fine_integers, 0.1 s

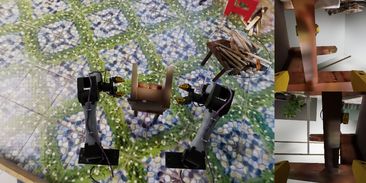R 400 -223 410, 29 95 -8, -95 29 -8, 75. L 425 136 405, 11 -99 -6, 99 10 10, 74. Camera -9 40 1336, 40 0 -92, 4 -100 2
39956,-22350,41019,-10833,13481,8973,7459,42535,13552,40462,12268,12291,-10263,7370

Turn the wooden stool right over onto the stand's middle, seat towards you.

39960,-22350,40709,-10963,13437,8977,7493,42321,13507,40243,12224,12404,-10402,7485
